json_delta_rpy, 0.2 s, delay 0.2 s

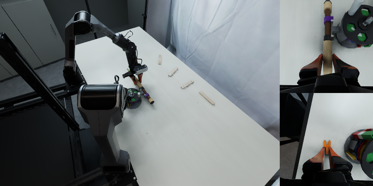R 122 -42 19, -5 19 -98, 97 25 0, 7. L 322 79 34, -2 -41 -91, -100 5 0, 26. Camera 14 -423 688, 33 51 -79, 84 -54 1

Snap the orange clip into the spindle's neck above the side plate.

{"right": {"position": {"x": 0.2, "y": 0.4, "z": -1.1}, "grip": 0.00}, "left": {"grip": 0.00}}
